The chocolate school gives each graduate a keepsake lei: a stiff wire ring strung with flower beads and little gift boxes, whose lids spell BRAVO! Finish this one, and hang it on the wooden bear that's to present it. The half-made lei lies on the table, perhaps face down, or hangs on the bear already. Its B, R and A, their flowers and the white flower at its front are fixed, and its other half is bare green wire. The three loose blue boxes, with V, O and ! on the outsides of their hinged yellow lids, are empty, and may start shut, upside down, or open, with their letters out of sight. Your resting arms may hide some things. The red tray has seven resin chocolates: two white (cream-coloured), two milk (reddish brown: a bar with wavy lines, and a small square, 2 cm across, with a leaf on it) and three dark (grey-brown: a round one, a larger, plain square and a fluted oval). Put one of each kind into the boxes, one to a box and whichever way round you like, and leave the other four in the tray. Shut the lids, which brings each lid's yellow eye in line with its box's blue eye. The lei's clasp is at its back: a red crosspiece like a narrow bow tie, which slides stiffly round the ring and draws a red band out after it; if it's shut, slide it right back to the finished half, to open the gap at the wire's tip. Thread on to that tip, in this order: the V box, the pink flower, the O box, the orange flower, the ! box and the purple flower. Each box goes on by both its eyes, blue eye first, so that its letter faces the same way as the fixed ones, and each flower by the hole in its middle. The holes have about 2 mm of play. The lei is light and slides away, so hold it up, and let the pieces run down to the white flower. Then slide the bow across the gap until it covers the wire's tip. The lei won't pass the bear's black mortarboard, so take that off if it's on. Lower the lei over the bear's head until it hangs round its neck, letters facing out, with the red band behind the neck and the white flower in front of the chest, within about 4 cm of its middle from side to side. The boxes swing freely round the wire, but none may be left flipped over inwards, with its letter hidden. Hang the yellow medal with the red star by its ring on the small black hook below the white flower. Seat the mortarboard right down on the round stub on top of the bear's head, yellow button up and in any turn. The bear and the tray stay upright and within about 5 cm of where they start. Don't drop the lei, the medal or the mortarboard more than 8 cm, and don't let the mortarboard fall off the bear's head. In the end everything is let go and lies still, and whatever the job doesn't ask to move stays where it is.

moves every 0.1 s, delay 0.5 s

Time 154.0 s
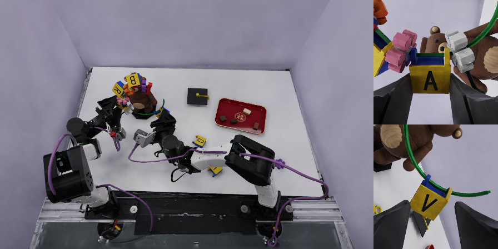C559 R476690375451504587533408522056 L437680389575494566519597488043

R612525485489550544507 L497499502
R613526482490551545500 L498499502
R613531479490551544505 L498499501
R615539476490552540500
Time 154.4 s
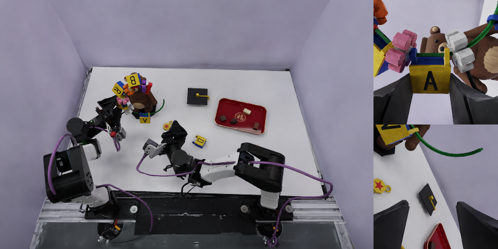C559 R488693365462502592547414521060 L437680389575494566519597488043

R624549471488554537500
R636550466488558540500
R649544462489562544500
R662542459489567546500
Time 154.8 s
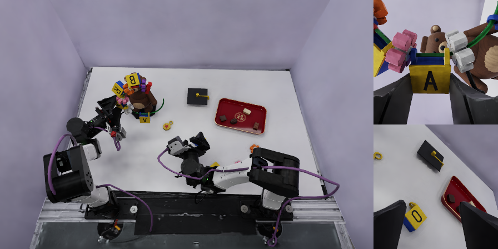C559 R510700360491507599580441512068 L436680389574494567519597488043

R657533460492564544500
R649523463494562540500
R632514467498555531500
R610508472500545519500
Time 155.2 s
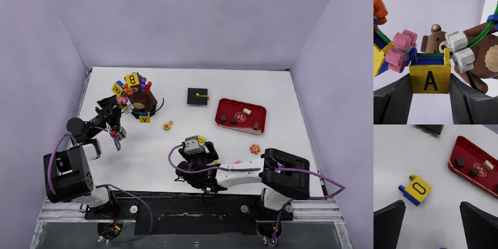C559 R520712355507522597592461503069 L436680389574493567519597488043

R582501481503533508500
R554495491505520499500
R537492499506511494500
R531490503507506491500
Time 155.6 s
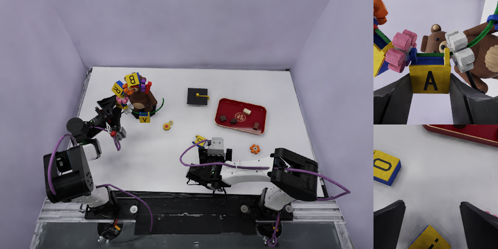C559 R538721350525540588597488478069 L436680389574493567519597488043

R530489505507504489500
R529488506507503488500
R526488506507502488500
R517486507508500490500
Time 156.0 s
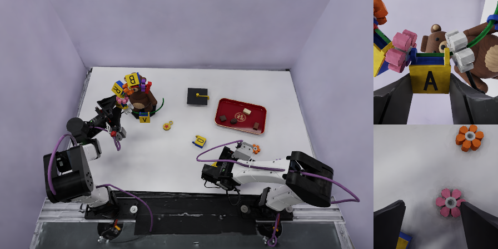C559 R554725343540552576587504451069 L436680389574493567519597488043

R510487508508498493500
R505489508507498495500
R502491507506498496500
R500494506504499497500
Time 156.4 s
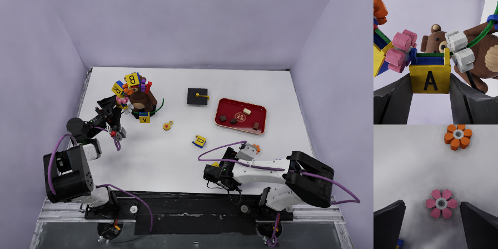C559 R559726342546551573584502446069 L436680389574493567519597488043

R499497504
R498499502
R498500501
R497501500
